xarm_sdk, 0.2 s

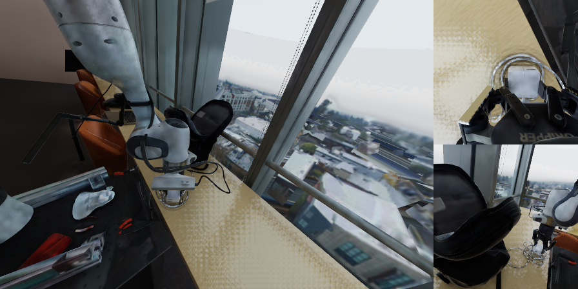R 458 -87 26, 1 0 -100, -89 46 -1, 56. Camera 315 -433 522, 60 63 -49, 78 -58 21
arm.set_servo_cartesian([458.5, -87.0, 26.0, -179.5, 0.5, -117.1])
arm.set_gripper_position(541)

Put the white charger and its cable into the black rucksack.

arm.set_servo_cartesian([454.4, -79.4, 108.3, -180.0, 0.6, -123.7])
arm.set_gripper_position(150)
